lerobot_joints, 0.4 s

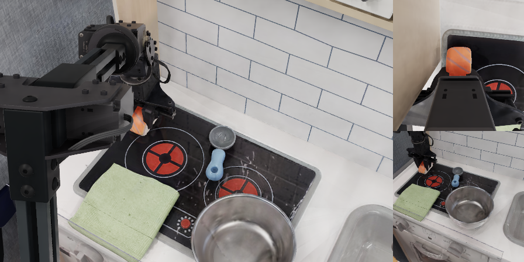R joints 26 33 0 0 50 19, 362 187 27, 6 3 -100, 12 -99 -3, 22. Camera 2 -130 616, 51 32 -80, 53 -85 0
{"j1.pos": 26.2, "j2.pos": 32.9, "j3.pos": 0.2, "j4.pos": 0.5, "j5.pos": 50.4, "j6.pos": 19.4, "grip.pos": 39}

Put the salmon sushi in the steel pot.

{"j1.pos": 19.5, "j2.pos": 17.1, "j3.pos": 12.8, "j4.pos": 1.6, "j5.pos": 53.5, "j6.pos": 11.9, "grip.pos": 22}
